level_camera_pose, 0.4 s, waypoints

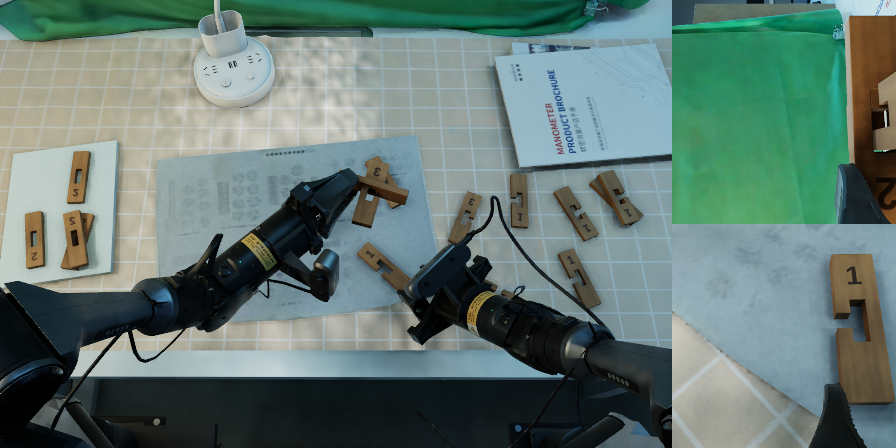R 112 813 246, -50 72 49, 69 0 72, 44. L 10 667 328, 74 6 67, -4 100 -5, 24. Camera 855, 0 92 38, 100 0 0
R528703311450572549569500572044 L503667332574506567496600495024

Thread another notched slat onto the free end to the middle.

R528703311449571548569500573044 L502667332574506567496600496000
